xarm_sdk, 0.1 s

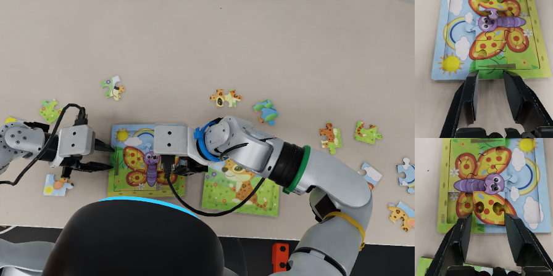R 223 40 22, -11 59 -80, 99 15 -2, 39. L 210 171 16, 11 -74 -67, -99 -15 0, 29. Camera 64 -44 672, 31 4 -95, 14 -99 0
right.set_servo_cartesian([223.1, 39.9, 22.0, -178.3, -36.6, 97.4])
right.set_gripper_position(405)
left.set_servo_cartesian([210.1, 170.7, 15.7, 179.7, -48.0, -81.2])
left.set_gripper_position(304)

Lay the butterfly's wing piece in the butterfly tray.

right.set_servo_cartesian([228.8, 43.2, 21.7, -179.9, -34.8, 99.9])
right.set_gripper_position(355)
left.set_servo_cartesian([204.3, 173.9, 8.8, 177.2, -46.9, -78.9])
left.set_gripper_position(308)
